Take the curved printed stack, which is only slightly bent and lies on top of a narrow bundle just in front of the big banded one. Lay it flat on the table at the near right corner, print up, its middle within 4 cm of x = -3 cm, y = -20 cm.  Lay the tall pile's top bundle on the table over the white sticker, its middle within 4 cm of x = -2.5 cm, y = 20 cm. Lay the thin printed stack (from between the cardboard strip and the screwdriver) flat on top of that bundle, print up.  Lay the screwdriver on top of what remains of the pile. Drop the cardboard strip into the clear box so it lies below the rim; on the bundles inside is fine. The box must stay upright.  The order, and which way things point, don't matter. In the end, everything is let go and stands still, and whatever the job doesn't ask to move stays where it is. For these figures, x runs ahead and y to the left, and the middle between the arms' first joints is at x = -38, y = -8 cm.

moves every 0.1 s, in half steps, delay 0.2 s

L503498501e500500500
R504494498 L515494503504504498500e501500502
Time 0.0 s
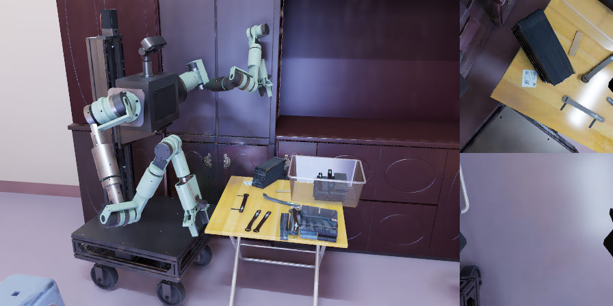C521 R474694565528596491464502407077e410677569 L548619774525596489537480409078e524592731

R504494498 L530484505510508493500e501500502
R503496496 L543476505513512491500e501500502
R501498497 L556470500515518490500e504498503
L569460494518522486500e504498503
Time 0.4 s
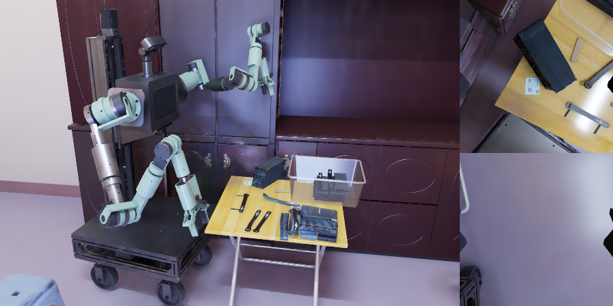C521 R474694565528596491464502407077e410677569 L554615774529596494531485406077e524592730

R504496498 L579454487521524485500e502498504
R504496498 L585452472521528485500e501498502
L588450457522532486500e502498504
L591450440520534485500e504496503
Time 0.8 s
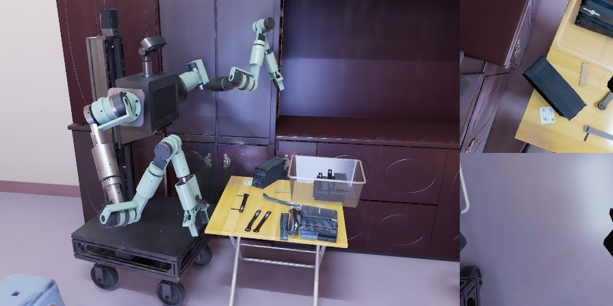C521 R474694565528596491464502407077e410677569 L571605771539592502512497401077e524591731

R502496499 L588456421518538486500e502496504
R502498499 L580466402518540491500e502496504
L571478389515540494500e502496504
L560492377513542498500e502496504
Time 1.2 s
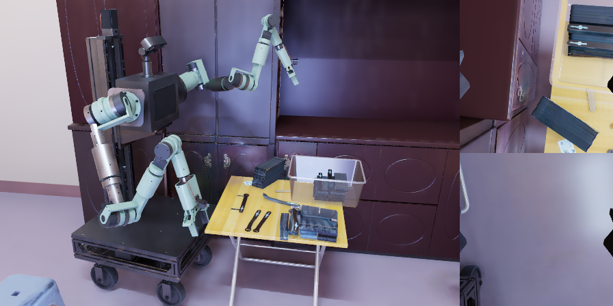C521 R474694565528596491464502407077e410677569 L588596756548588504488511401077e524591731

L545506369510540502500e502496504
L530522365507538505500e502498504
L514536369507538510500e501498502
L498550377506534512500e501498502
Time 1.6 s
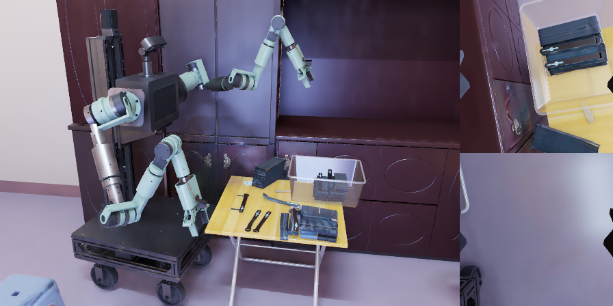C521 R474694565528596491464502407077e410677569 L600595725549587496457520412077e524590731

L483558385502530517500e501498502
L474564397501528520500e502496504
L466566412502524521500e502498504
L462564425502518521500e502498504
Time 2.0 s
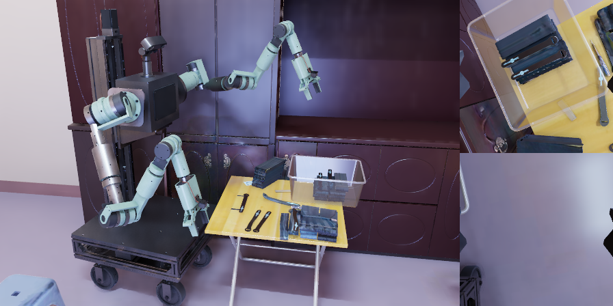C521 R474694565528596491464502407077e410677569 L597607699536592488435516425077e524589731

L460556440500514518500e501498502
L462550452500512518500e501500502
L469542466501508515500e504498503
L477528478499506512500e501500502
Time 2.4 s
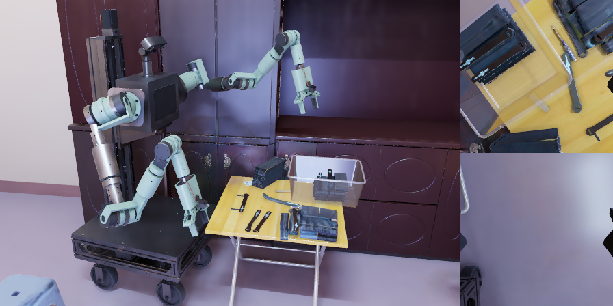C521 R474694565528596491464502407077e410677569 L588619685521597486426507433077e524589731

L487518489499504507500e501500502
L496506497e501502502
hold
hold
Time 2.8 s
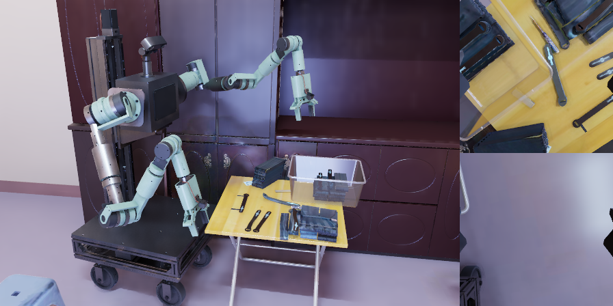C521 R474694565528596491464502407077e410677569 L584623681516598486424503436077e524588731

hold
L502500504
hold
L503502501e500500500
L504506498502500499500e500496500
L505510497504502500500e500494500
L505518497506504499500e497490499
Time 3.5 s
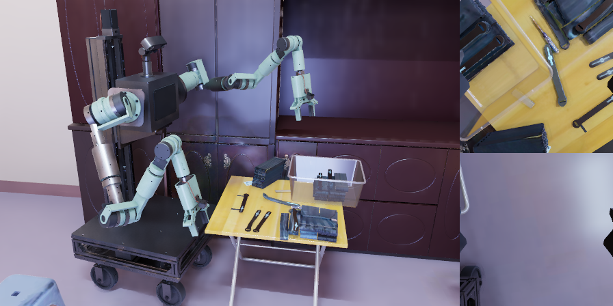C521 R474694565528596491464502407077e410677569 L585624681516598486424503435077e524588731

L507524496508504498500e496492497
L509530495511504499500e497484499
L509534495513506498500e496480497
L508540498514506497500e494480496
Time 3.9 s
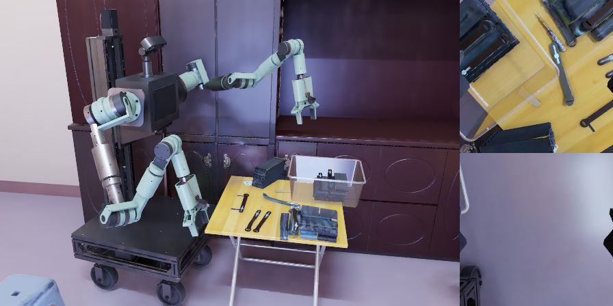C521 R474694565528596491464502407077e410677569 L586630680516598492422508438077e523586731

L506546499517508498500e494478496
L506550504519510497500e494474496
L505552506518512495500e492480497
L503556510519514497500e492478497
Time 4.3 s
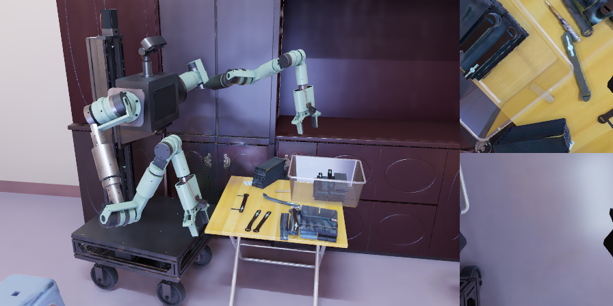C521 R474694565528596491464502407077e410677569 L588638680518598502419516443077e522582730

L499562516521516498500e491474496
L498558517522520495500e495476498
L492564524523522497500e498472501
L487564527523524497500e493470499
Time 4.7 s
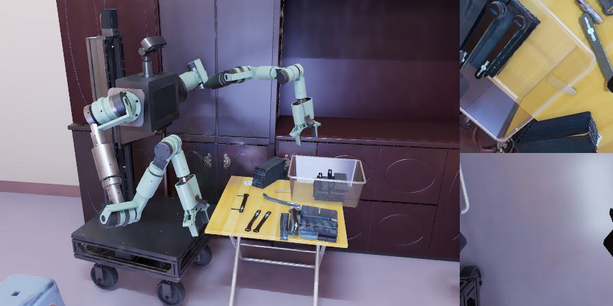C521 R474694565528596491464502407077e410677569 L588651683521597515414526456077e519577729

L484562535523524497500e487470497
L478564541522526500500e487470497
L475562547523528502500e488470499
L474556549521530502500e486470498
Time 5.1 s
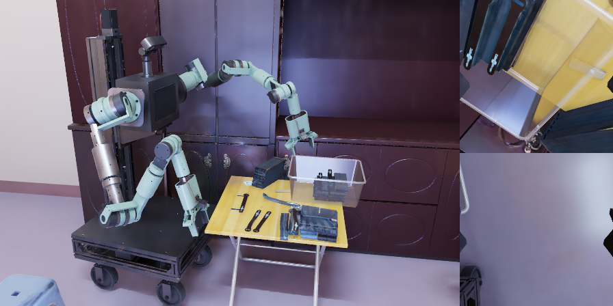C521 R474694565528596491464502407077e410677569 L585665690527592527409534477077e518571729

L467556558521530502500e486468498
L464552561521530505500e487470500
L461548565520530508500e486474498
L459546568520530508500e486474498
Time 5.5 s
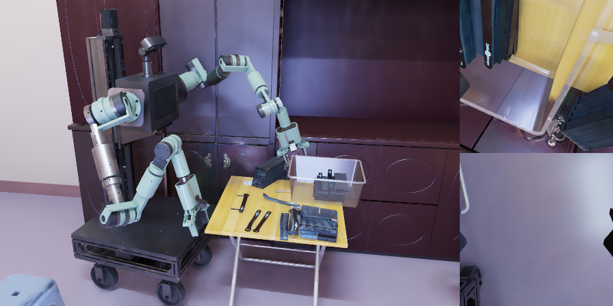C521 R474694565528596491464502407077e410677569 L578679704533587537406532507077e514564728

L456540572520530508500e487476500
L455534570516528510500e487476500
L454530573517526511500e487478500
L454526573517524511500e488482499
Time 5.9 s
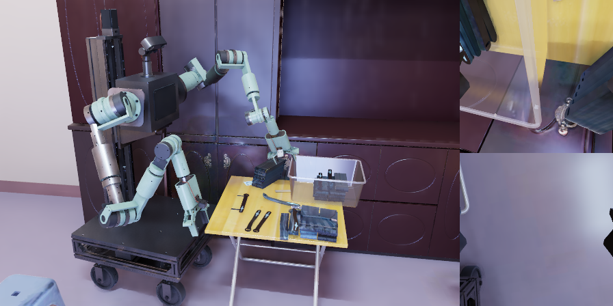C521 R474694565528596491464502407077e410677569 L570687717536584541408525529077e512560728

L457520569515522512500e489482501
L458516567513520511500e489482501
L463512559510518511500e489484501
L466508556510516511500e492486502
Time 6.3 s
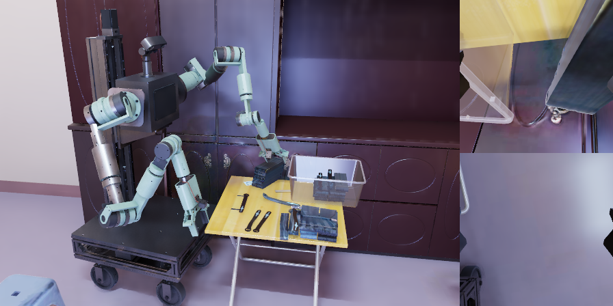C521 R474694565528596491464502407077e410677569 L559693735536582545414511549077e509556728

L470506547509512509500e494490501
L476504537506510508500e494492501
L484502526505506504500e496494500
L491500514502504504500e498498501
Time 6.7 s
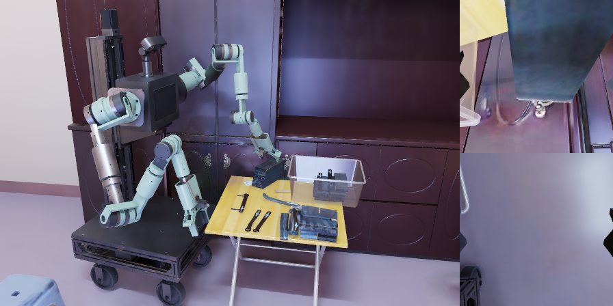C521 R474694565528596491464502407077e410677569 L552695745534581547418502557077e507553728

L496500505e501498502
hold
hold
hold
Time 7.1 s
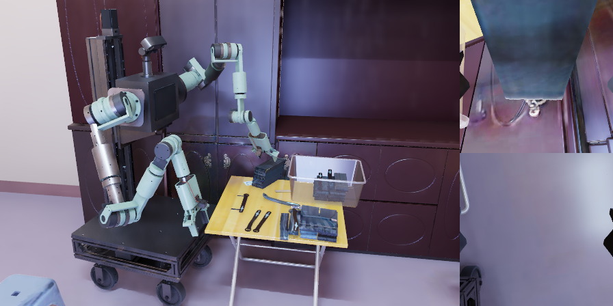C521 R474694565528596491464502407077e410677569 L551695747534581547419500559077e506552728

hold
L505514502e502514495
L512540510500504500500e507536487
L511546512e510538488
L505524506e506522495
L499506503
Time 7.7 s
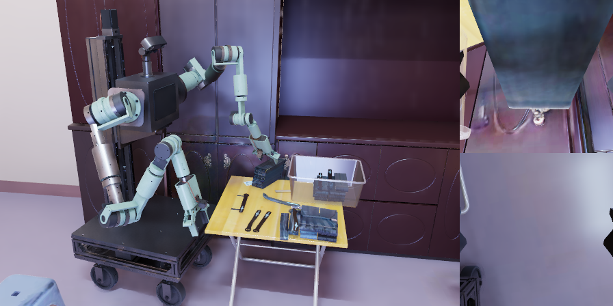C521 R474694565528596491464502407077e410677569 L553699748535582546420500560077e507555727

hold
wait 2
L503506501e497508495
L506518504e494518488
L505520504e495520489
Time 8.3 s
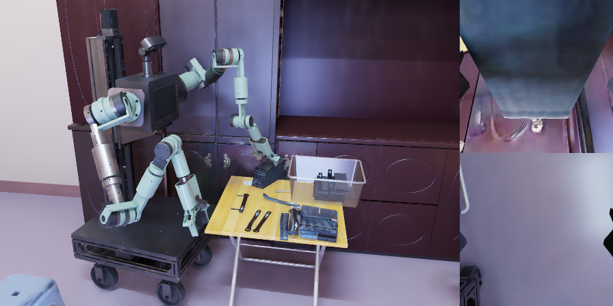C521 R474694565528596491464502407077e410677569 L553701749535582546421500561077e508558726

L502510504e499512494
L500502500
hold
hold
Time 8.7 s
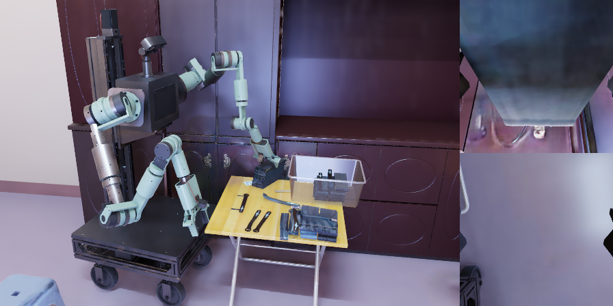C521 R474694565528596491464502407077e410677569 L554704749535582546420500561077e507560725

hold
L500500500500500500460
L500500500500500500460
L500500500500500500460
L500502500500500500460
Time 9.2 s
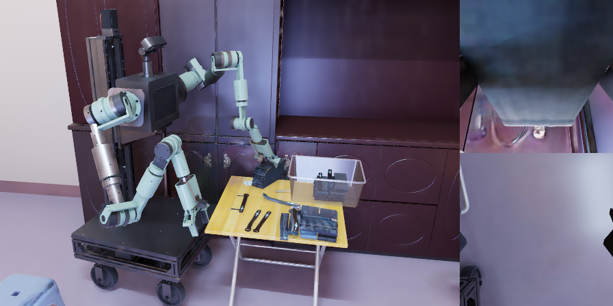C521 R474694565528596491464502407077e410677569 L554704749535582546421500561068e507560725

L500502500500500500460
L500500500500500500460
hold
hold
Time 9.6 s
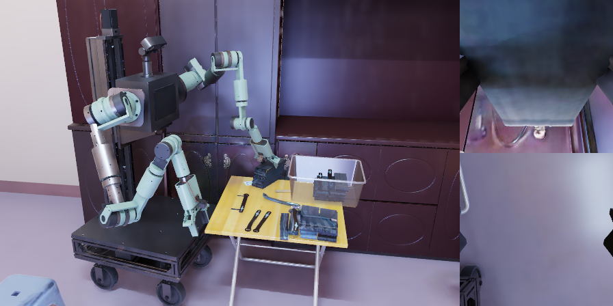C521 R474694565528596491464502407077e410677569 L554704749535582546421500561068e506559725

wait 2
L482478500501500497490e493480504
L454436494500500491490e486440516
L454426490499502489490e484432522
L479460490e491464514
L498490492
hold
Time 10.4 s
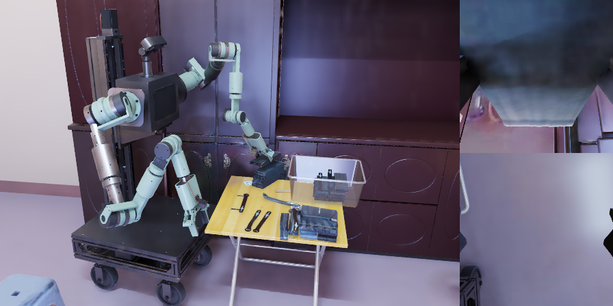C521 R474694565528596491464502407077e410677569 L547694748539580545421505561068e504552727

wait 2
L485508506503502501490e506506499
L442526514507506505490e515524494
L400544520509510509490e522544491
L383546517507514510490e523554488
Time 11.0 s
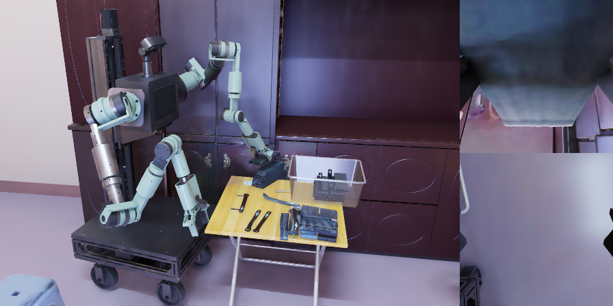C521 R474694565528596491464502407077e410677569 L544695748540579546422503562068e505552727

L396536508505516509490e520552490
L431522502501512506490e512536494
L472510499499506503490e505516497
L495502498
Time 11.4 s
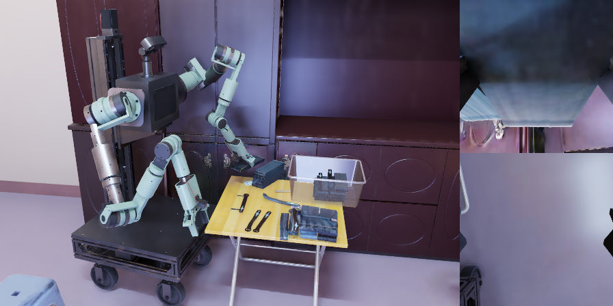C521 R474694565528596491464502407077e410677569 L522703751539580546428496569068e509561725

hold
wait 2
L500530491e508532494
L501598472495498498490e525600487
L501644466490496498490e530646489
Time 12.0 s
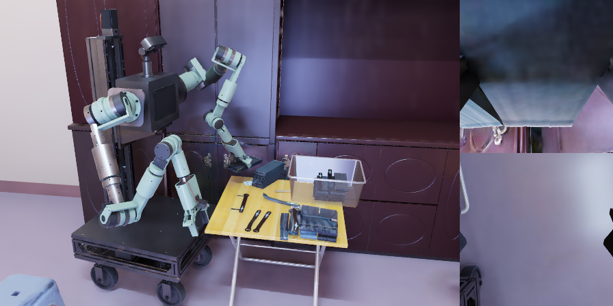C521 R474694565528596491464502407077e410677569 L521705750540580545429496570068e511569724

L493622481494498501490e521624496
L494556496e509558500
L496512505
L504506498
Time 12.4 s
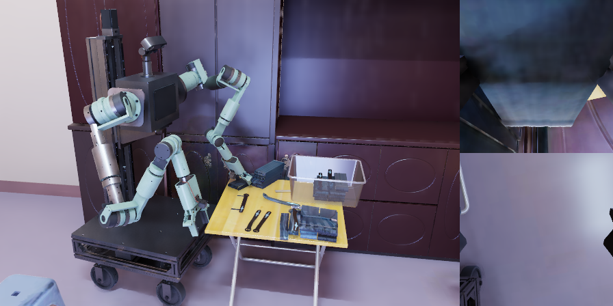C521 R474694565528596491464502407077e410677569 L520727746540582542428500569068e515586723

hold
hold
hold
L500500500500500500514
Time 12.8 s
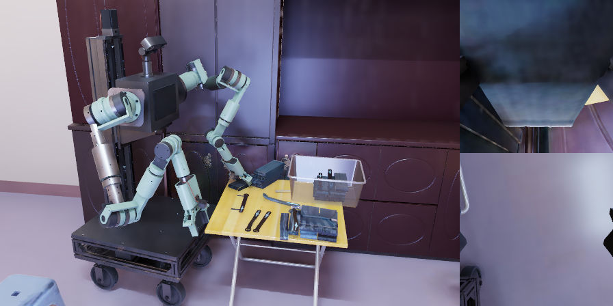C521 R474694565528596491464502407077e410677569 L520728745540582542428500569068e515587723

L500500500500500500508
L500500500500500500507
L500500500500500500506
hold
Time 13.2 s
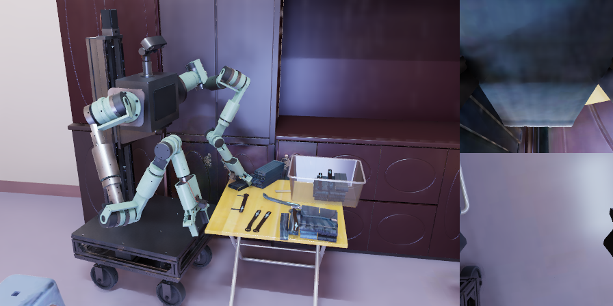C521 R474694565528596491464502407077e410677569 L520728745540582542428500569071e515587723

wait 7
L490468489503508505500e497470499
L469410471507524514500e487414502
L466400468506526512500e484406504
L487448480502512504500e489452501
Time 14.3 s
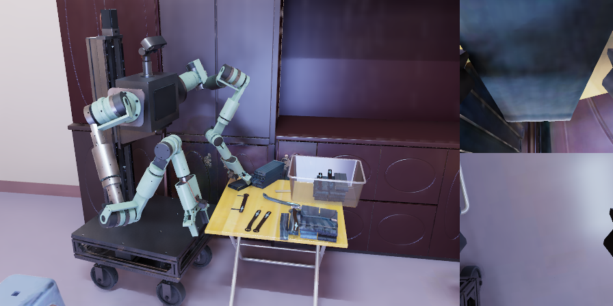C521 R474694565528596491464502407077e410677569 L517720743539583541434494575073e514582723

L499490494
L500500500
hold
hold
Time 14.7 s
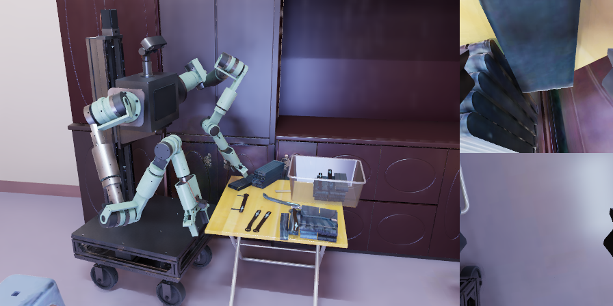C521 R474694565528596491464502407077e410677569 L515713741540583540438492578073e512573724

L501500497e504500503
L503504489498506505500e507500505
L506510477497512511500e514498511
L510514463496516513500e519500515
L516518456496520513500e524502517
L520518447494524514500e529502521
L525518440491530518500e534500527
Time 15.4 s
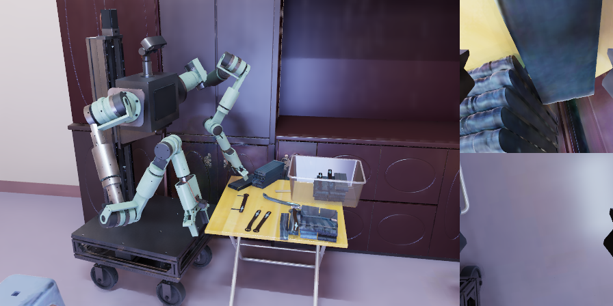C521 R474694565528596491464502407077e410677569 L517715733537587533450489586073e517573727

L534516435491534518500e537498533
L540512434490536516500e538502534
L545510434489538513500e540504538
L550508436489540510500e538506539
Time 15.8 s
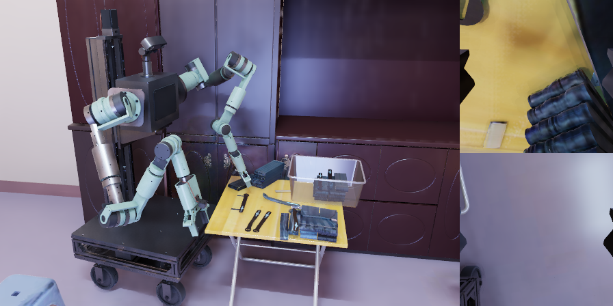C521 R474694565528596491464502407077e410677569 L523719721532593521472488595073e523573732

L556504438490542507500e538506539
L558500443491542505500e537506542
L560498451492542502500e535506543
L563496456491542500500e533506542
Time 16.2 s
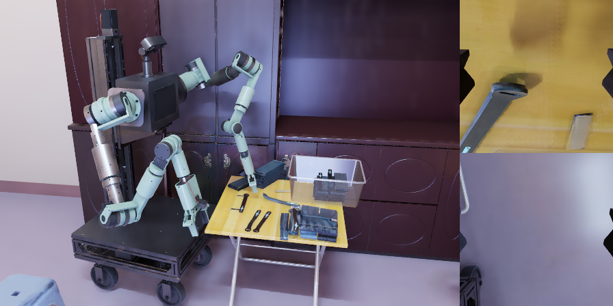C521 R474694565528596491464502407077e410677569 L536720706528596502510495599073e532574741

L562494464492540497500e530506541
L558494473495536496500e526508538
L552494478495530496500e522508534
L547494482497526495500e519506528
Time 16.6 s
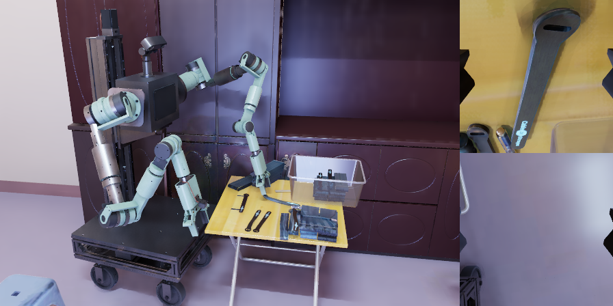C521 R474694565528596491464502407077e410677569 L549719697528595488540499591073e538575750

L539496489497522495500e514504522
L526498493498516496500e511502517
L514498497499510498500e505502511
L506498499e503500505
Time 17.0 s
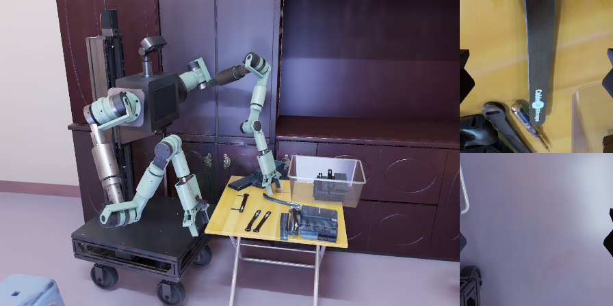C521 R474694565528596491464502407077e410677569 L557718695529594482555499583073e542576755

hold
hold
hold
hold
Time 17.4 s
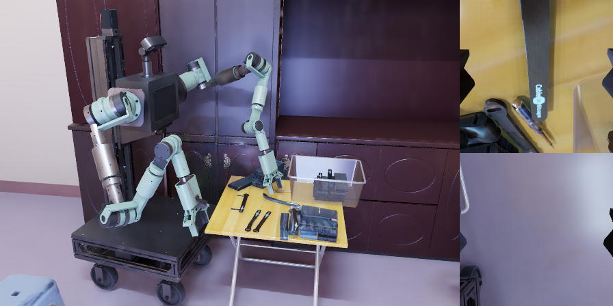C521 R474694565528596491464502407077e410677569 L558718694529594481557500582073e543578756

L504518495500498500500e503522496
L514552488e507560496
L516558492502496499500e508568498
L504532498e504536500
L498510501
hold
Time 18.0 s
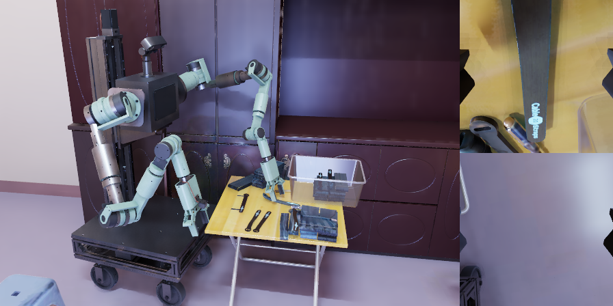C521 R474694565528596491464502407077e410677569 L560727693529594482555499584073e544586756

hold
hold
L500500500500500500460
L500500500500500500460
L500500500500500500460
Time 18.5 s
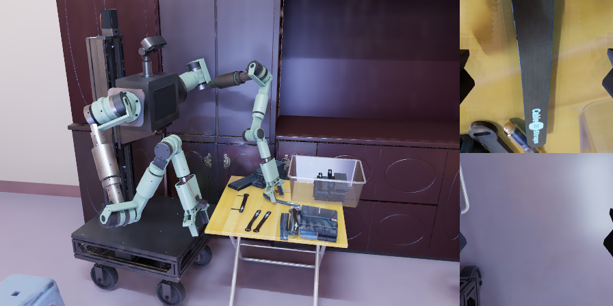C521 R474694565528596491464502407077e410677569 L560727693529594482554499584070e544587756

L500500500498500501460
L500500500500500500473
L500500500500500500481
L500500500500500500481
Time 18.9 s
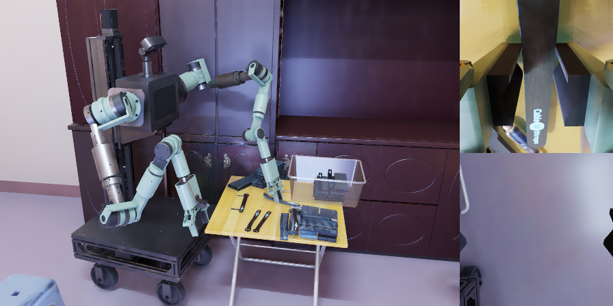C521 R474694565528596491464502407077e410677569 L560727693529594482554499584020e544587756

L500500500500500500481
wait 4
L493488504501496497490e495490491
L483466506503488489490e484470477
L484458504503488487490e482468473
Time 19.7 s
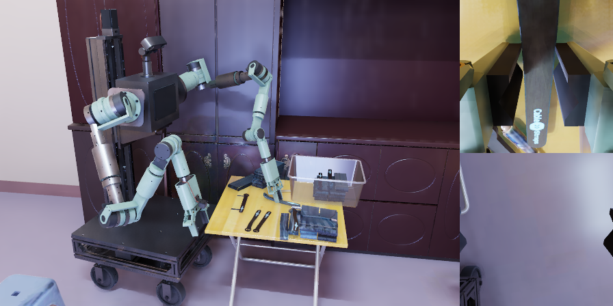C521 R474694565528596491464502407077e410677569 L559726693530594483553499585019e543586755

L496478500501496493490e491482487
L499496498
hold
hold
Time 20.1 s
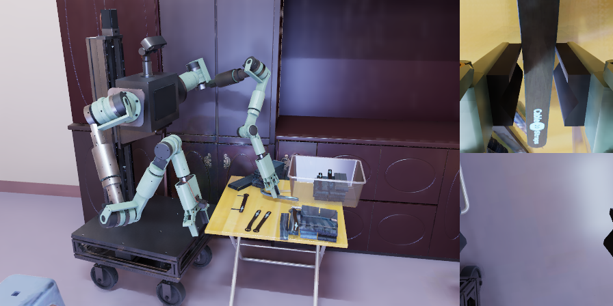C521 R474694565528596491464502407077e410677569 L557720693536592485549495587019e541582752

hold
L494498501499498503490e500498500
L476492501498490505490e496490497
L454486501497480508490e492484488
L434478503497472511490e487476484
L415474510496464513490e483470480
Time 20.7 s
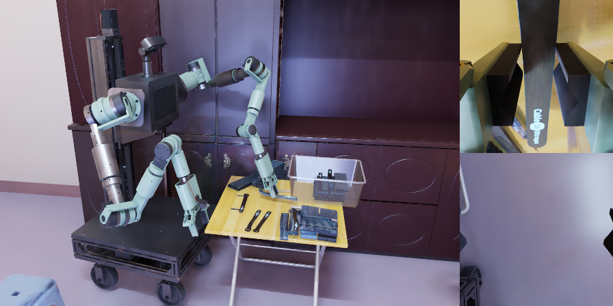C521 R474694565528596491464502407077e410677569 L554720694534593486543497590019e540580751

L405468520498460514490e477464478
L397464531503458514490e475460477
L393462541505456513490e472460476
L398460555507458510490e470458477
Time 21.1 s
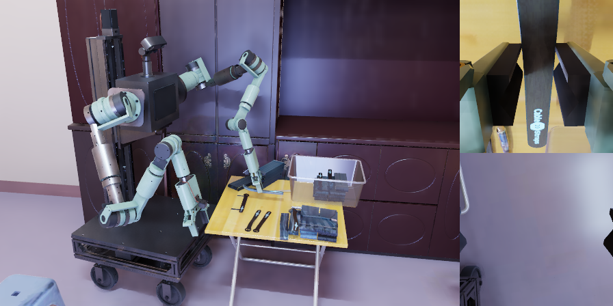C521 R474694565528596491464502407077e410677569 L535714697528596494515502599019e536574747

L404458563509460504490e470460477
L416458568512462501490e468462478
L431460571513466498490e470464482
L447464568511470495490e474468484
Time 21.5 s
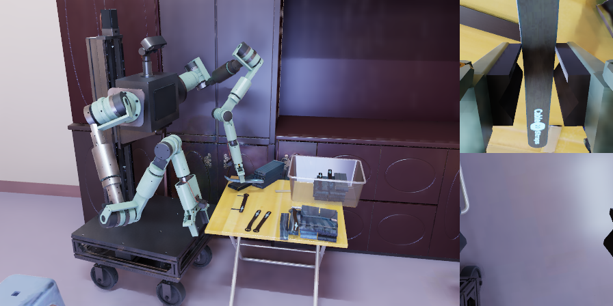C521 R474694565528596491464502407077e410677569 L511704712521597510478495597019e529565741

L460470559509476495490e477474487
L473476543507484496490e483480493
L486486525504492495490e490490494
L496496509e496498497
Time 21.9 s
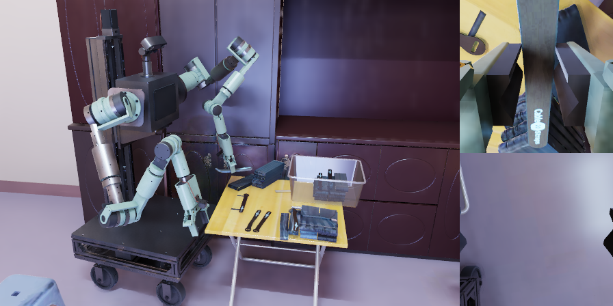C521 R474694565528596491464502407077e410677569 L502698725522595520460490591019e525560739

hold
hold
hold
hold
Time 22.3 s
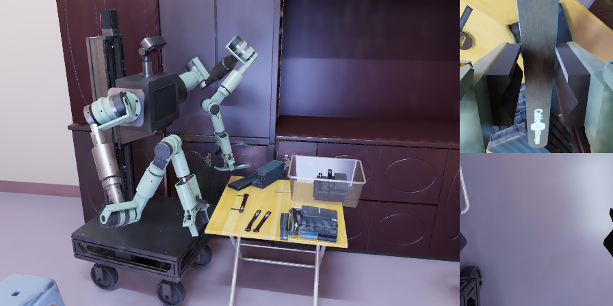C521 R474694565528596491464502407077e410677569 L501697726523595521459489591019e526562739

L513512507497492499490e516514510
L543548527495476496490e549554529
L570586558495462489490e578598550
L574610588495454489490e584622567
L561604597497460490490e570614570
L533570573499474494490e542580551
